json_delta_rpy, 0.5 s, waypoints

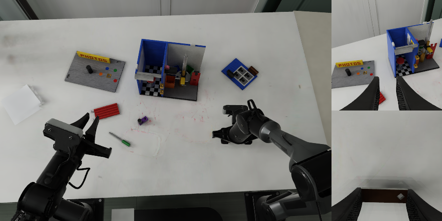R 228 -212 27, -1 0 -100, -5 -100 0, 52. L 221 215 311, 87 -29 -39, -35 -93 -7, 19. Camera 4 38 957, 35 -2 -94, -3 -100 1

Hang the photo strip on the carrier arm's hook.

{"right": {"position": {"x": 37.5, "y": 28.2, "z": 60.9}, "rotation": {"roll": -5.0, "pitch": -15.3, "yaw": 27.6}, "grip": 0.12}, "left": {"position": {"x": 0.0, "y": -0.1, "z": 0.3}, "rotation": {"roll": 0.0, "pitch": -0.1, "yaw": 0.1}, "grip": 0.18}}
